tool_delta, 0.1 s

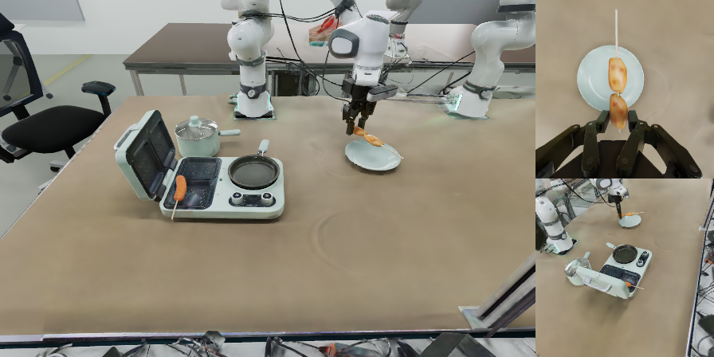R 325 522 915, 1 100 -5, -85 -2 -53, 37. Camera 619, 0 64 77, 100 0 0

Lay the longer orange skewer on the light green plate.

R516473531502499502463
